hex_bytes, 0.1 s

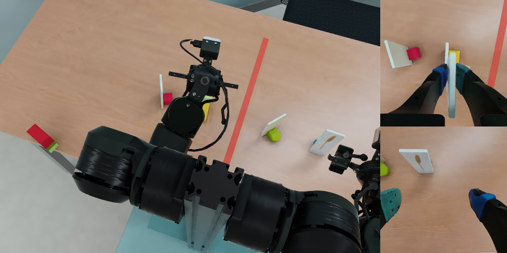R 390 749 248, 23 77 60, 94 0 -35, 74. L 34 766 470, 2 84 54, 98 9 -17, 5. Camera 970, 0 92 40, 100 0 0

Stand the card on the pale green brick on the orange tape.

80080080080080080038A7FC8CA828797801876FFF
